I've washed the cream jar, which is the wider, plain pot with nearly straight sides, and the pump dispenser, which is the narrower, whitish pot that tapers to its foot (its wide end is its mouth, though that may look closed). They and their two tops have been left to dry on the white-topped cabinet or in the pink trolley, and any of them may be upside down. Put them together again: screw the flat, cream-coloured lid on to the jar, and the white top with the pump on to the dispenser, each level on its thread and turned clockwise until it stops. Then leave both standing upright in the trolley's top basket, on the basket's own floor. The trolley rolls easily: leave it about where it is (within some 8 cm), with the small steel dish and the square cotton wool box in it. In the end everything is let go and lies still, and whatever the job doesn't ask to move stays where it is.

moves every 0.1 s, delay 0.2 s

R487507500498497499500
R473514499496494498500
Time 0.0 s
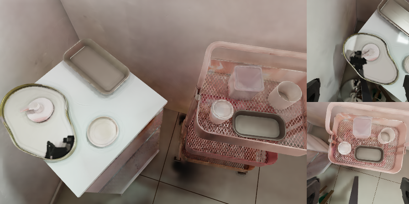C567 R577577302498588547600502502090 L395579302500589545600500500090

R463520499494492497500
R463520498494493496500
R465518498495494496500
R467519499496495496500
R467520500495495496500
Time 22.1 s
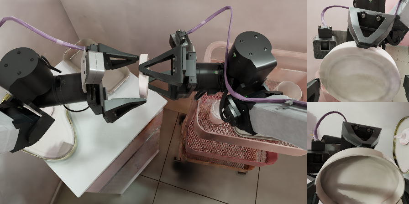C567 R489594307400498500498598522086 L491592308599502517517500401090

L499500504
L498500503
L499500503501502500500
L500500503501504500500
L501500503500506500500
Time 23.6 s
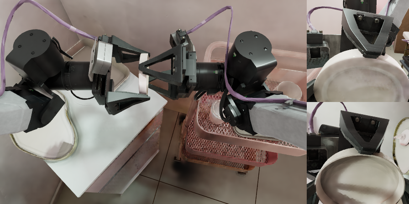C567 R489594308400498501499598522086 L495591309600501501501500400090

L496501500
L497501500
hold
hold
hold
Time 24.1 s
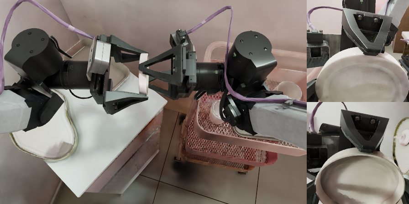C567 R489594308400498501499598522086 L494591309600501499499500400090

hold
L499501500500500500482
L499501500500500500482
L499501499500500500486
L499501499500500500486
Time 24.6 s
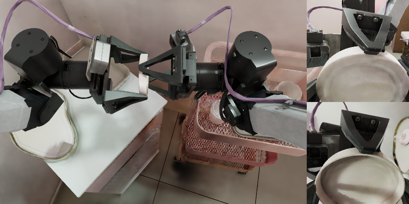C567 R489594307400498500498598522086 L494591309600501499499500400087

R500500501500500500514 L499501499500500500486
hold
R502500501 L497501499
R505500500 L495501499
R514500500 L488501499
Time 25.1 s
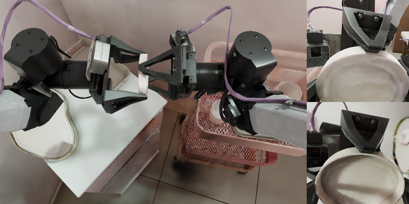C567 R489594307400498500498598522089 L494591309600501499499500400087

R523500500 L482501498
R532508502501503495500 L484506498502500505490
R537516501501505491500 L490509498504501510490
R538525501500506487500 L496509495507502513490
R526527498498504489500 L499503496507502510490
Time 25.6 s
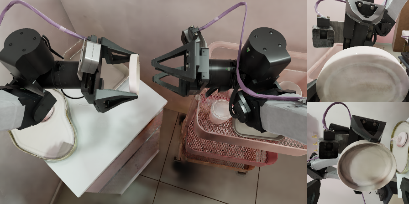C567 R498593311400501505502597525089 L489596310600506500501498400087

R526532498496504488500 L499507497507502511490
R529531500497505487500 L498511498506501513490
R535529502499506485500 L498512500507501515490
R528521502500505489500 L498507499507501512490
R527524500499505488500 L497508497507501513490
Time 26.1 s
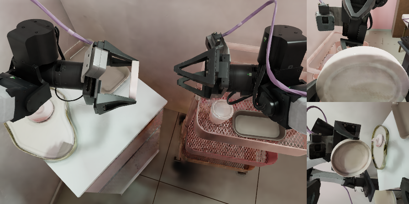C567 R511602313402516514519595524089 L488601311598521498498504400087

R530527500499506486500 L497511497507501514490
R536529503499508484500 L498512498507502516490
R529523503499506488500 L498507498506502513490
R528525501498505487500 L498511497505502514490
R530528501498505487500 L499517495504503515490
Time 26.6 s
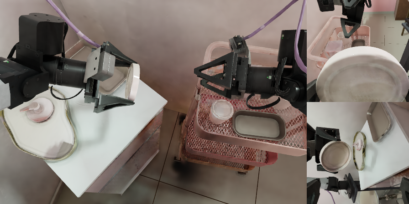C567 R524609316408530524535590524089 L486604312593536500496511401087

R537532504498507485500 L499520496505503517490
R529528503497506488500 L500516496504503513490
R528529502496506488500 L499517496504503514490
R530529503496506487500 L499517497504504515490
R537532505497508485500 L499518498504504517490
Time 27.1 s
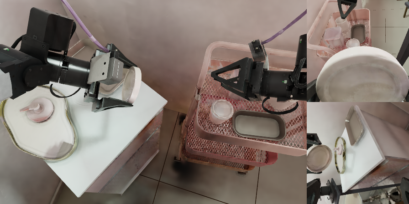C567 R536615317415543532550584522089 L485610312587550501492514401087

R530526504496506488500 L499513497503504513490
R529527503496506488500 L498515496503504514490
R531528503496506487500 L498516496503504515490
R538532504497508486500 L499518497504505517490
R530526503496506489500 L499513496503504513490
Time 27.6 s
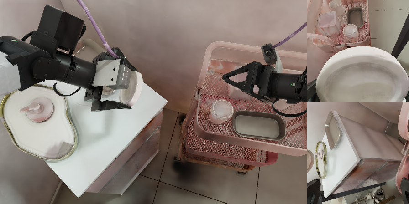C567 R548623320426555539565574518089 L484616313577563500487517402086

R529527503497506488500 L497514496503504514490
R531528505497506487500 L496515496503504515490
R539531507498508485500 L498517497503505517490
R531526505498506489500 L498513496502505514490
R532525505498506488500 L497513496502505514490
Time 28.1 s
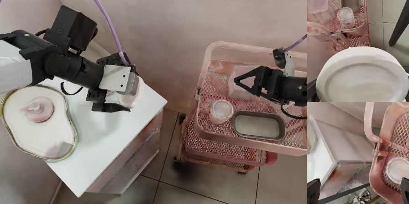C567 R561630322440566545577563511089 L484622314566575501480518404086

R533526506498506487500 L496514496502505515490
R540531507498508485500 L496516497503505517490
R531525505498507489500 L497513496502505514490
R532524506499507488500 L496513495501505515490
R534526506499507487500 L495513496501505516490
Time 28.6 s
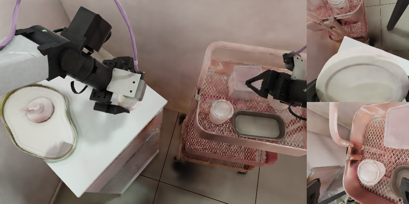C567 R574638325454574550586550504089 L483628314553585500473517405086

R541531506498508485500 L496516497502506518490
R532527503497507489500 L496513495501505514490
R532526504498507488500 L494513494501505515490
R535525506498507486500 L493513495501505516490
R541530507498508484500 L494515497501506518490
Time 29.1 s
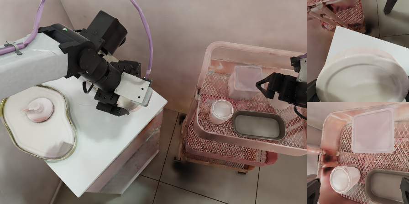C567 R585644327470579553593537497089 L482634315539592501466515407086

R533525504498507488500 L495512495500505514490
R535523506499507488500 L493512494500505515490
R538523508499508486500 L492512494500505516490
R543527509499509484500 L494514496500506518490
R533523505499508488500 L494511494500505515490
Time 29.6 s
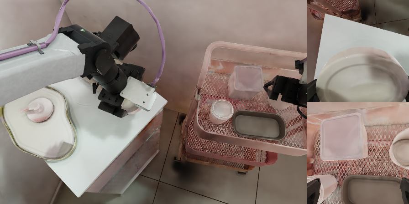C567 R597652330487583555597522490089 L481639316524597502460511409086

R534522504499508488500 L492512493499505516490
R534520505499507488500 L491510493499505516490
R535522506499507488500 L493510495499505515490
R531521504498507489500 L492510493499505514490
R525518502499506491500 L491507492498505513490
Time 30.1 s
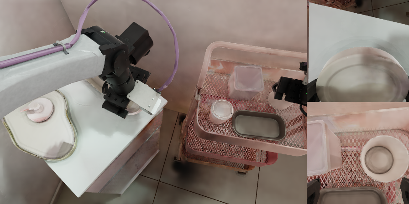C567 R609659332504584555598507482089 L481644318510600502454506411086

R518512501499505493500 L493508492498504510490
R512510499499503496500 L494508492498503507490
R507508498499503498500 L495510491498503506490
R505509497 L496509491498502505490
R504510497 L496512491498502505490
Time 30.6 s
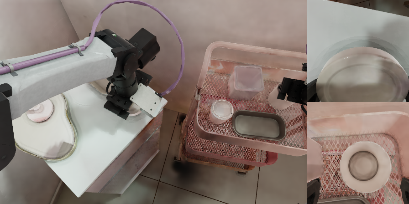C567 R614660334512583555598500479089 L480647318503600502452503412086

R503510496 L495513490498502504490
R502509496 L495514489497502504490
R502505498 L496512490497502504490
R501502499 L497508491498502504490
L496506491498502504490
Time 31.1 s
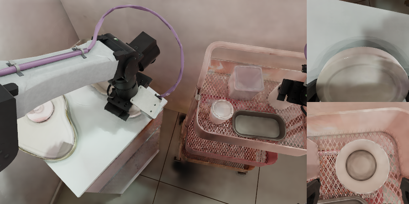C567 R615663333513583553597499478089 L480651318502600502452503412086

L496504490498502504490
L495504489497502504490
L495504489497502504490
L495503490497502504490
L495503491497502504490
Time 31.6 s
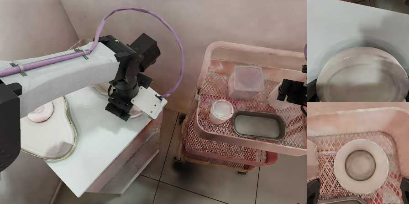C567 R616663333514583554597499477089 L480651318502600503452503413086

L495503491497501503490
L496503493497501503490
L497502496
L497502497
L498501498
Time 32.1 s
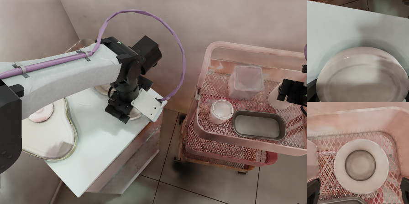C567 R616663333514583554597499477089 L479652316499600501450500413086

L499501499
L499501499
R501506499 L499501499500500501514
R502512498 L499501498
R502518499 L499498498
R501520501 L499494499
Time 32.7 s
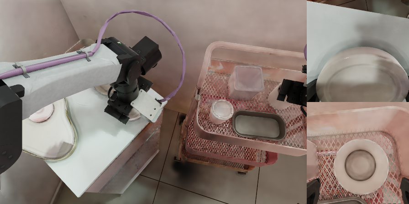C567 R616664333514584553597499476089 L479652316498600501450500413089

R501519505 L499484499
R502515508 L499475499
R503510511502498498500 L500469500
R503502511503498498500 L503471503
R503501513503498498500 L505476505503499497500
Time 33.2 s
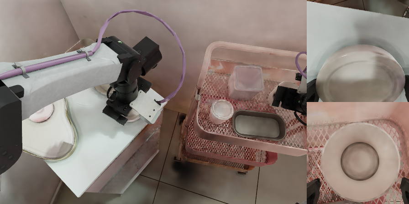C567 R616674332513585551597500476089 L478650314495600498450496414089

R503503513 L505479506503499496500
R502506513 L506481507504499495500
R501506511 L507481507504499495500
R500504509 L507482507504499495500
R500502509 L507482507504499495500
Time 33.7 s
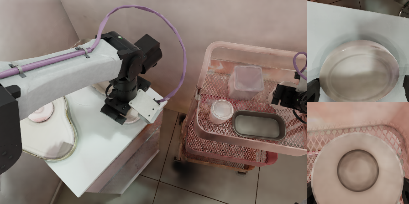C567 R618676335514584553597499476089 L477649313494600496450494414089

R500502510 L506484507504499495500
R500503510 L504490505503500497500
R500503509 L502497502
R499502507 L502502501
R498500506 L501503501
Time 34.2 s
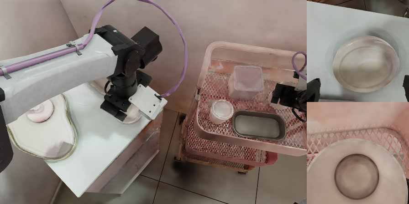C567 R619678337514584553597499476089 L479643315498600501450499414089

R498499505 L501503501
R498499504 L501503501
R497499504 L501503500
R497499504 L500503500
R497499504 L500503500
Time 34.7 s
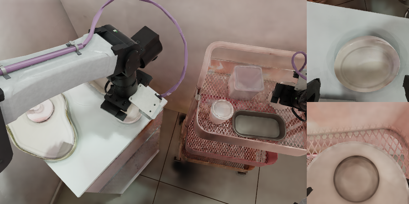C567 R619679338514584553597499476089 L479643315498600501450500414089

R498499503 L499503500
L499503499
L499502499
L499502499
L499502499
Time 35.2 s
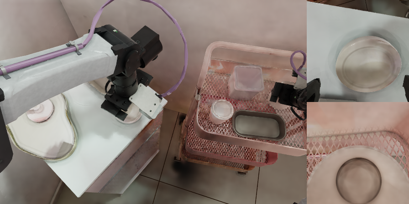C567 R619678339514583554597499477089 L479643316499600501450500414089

L499502499
L499502499
L499502499
L499502499
L499502499
L499502499
L499502499
L499502499
L499502499
L499502499
L499502499
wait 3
R500500500500500500477 L498493499499499492500
R500500500500500500477 L496485499499499484500
R500500500500500500487 L495476499500500476500
R500500500499500500490 L499460506503500470500
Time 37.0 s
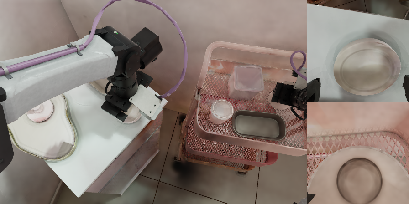C567 R619678339514583554597499477078 L478646313500600497450497413089

R500487499499500500490 L506453509506501466500
R500473498499501500490 L510455507506502466500
R499460492 L509460504505502466500
R498448488 L508460504504502466500
R498442484 L507459504504502466500
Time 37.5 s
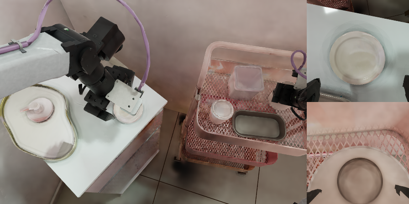C567 R618676337513585551597499477078 L474636313533595497456512411089

R497444480 L508457504505503467500
R497461483 L509463503506503474500
R494465483 L509462502506503474500
R490465483 L506460502506503472500
R477463483504499506490 L502459502505502470500
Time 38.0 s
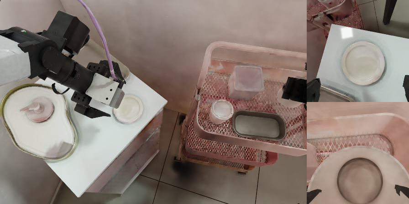C567 R616658332514584553597498477078 L473627313562578496463524410089

R469460487508498510490 L502457503506502470500
R468466492510498512490 L504461501506502474500
R462471495510497515490 L505461500507503475500
R456473496511497516490 L503461500506502476500
R452472496511496517490 L501461501506502476500
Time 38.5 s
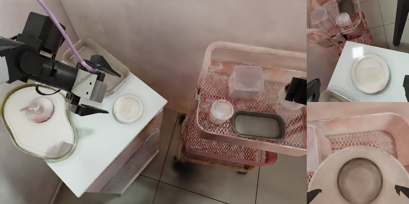C567 R608649327506582558597508478078 L472620313581559497473533410089

R451469497512496518490 L500461501506502476500
R453467499513497518490 L500461500506501476500
R454468498513497518490 L500461499505501476500
R453468498513497518490 L499460499506501476500
R453466499513496518490 L499458500506501476500
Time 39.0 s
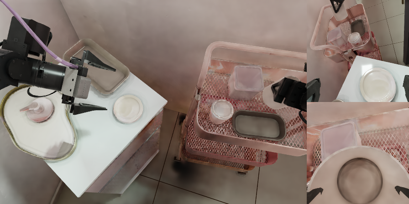C567 R592643324491576564595526483078 L471613313592540498482538409089

R454466500513496518490 L498458501506501476500
R454465500513496518490 L497457501507502476500
R454465499513496518490 L496456501508502476500
R455466498512496518490 L496455501509502477500
R455465498512496519490 L497460501509502483500
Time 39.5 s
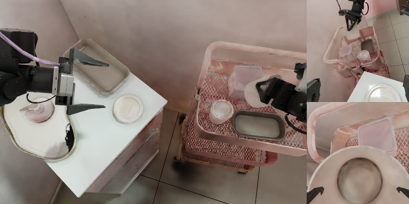C567 R574636322473566570588546491078 L470606313599514501495539408089

R455465498512496519490 L498468501509502488500
R455465497512495519490 L497475499507502492500
R455464497512495519490 L498478498508501495500
R455463497512495519490 L498483499507500497500
R457463497512495518490 L498489499505500498500
